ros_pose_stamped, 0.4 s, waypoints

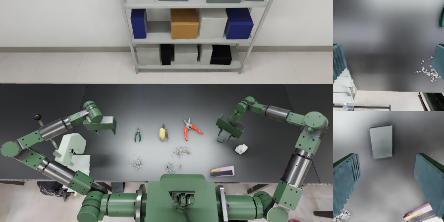R 426 -292 69, -13 10 -99, -61 -80 -1, 55. L 391 420 182, 0 1 -100, 4 -100 -1, 86. Camera -89 38 1206, 52 3 -85, 2 -100 -2
right_pose: {position: {x: 0.4262, y: -0.2916, z: 0.0687}, orientation: {x: -0.945, y: 0.318, z: 0.077, w: 0.029}}
right_gripper: {position: 0.0549}
left_pose: {position: {x: 0.3912, y: 0.4205, z: 0.1817}, orientation: {x: -1.000, y: -0.018, z: 0.000, w: 0.003}}
left_gripper: {position: 0.0860}

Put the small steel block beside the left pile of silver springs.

right_pose: {position: {x: 0.4308, y: -0.2901, z: 0.0482}, orientation: {x: -0.946, y: 0.313, z: 0.080, w: 0.028}}
right_gripper: {position: 0.0540}
left_pose: {position: {x: 0.3909, y: 0.4207, z: 0.1818}, orientation: {x: -1.000, y: -0.015, z: -0.001, w: 0.001}}
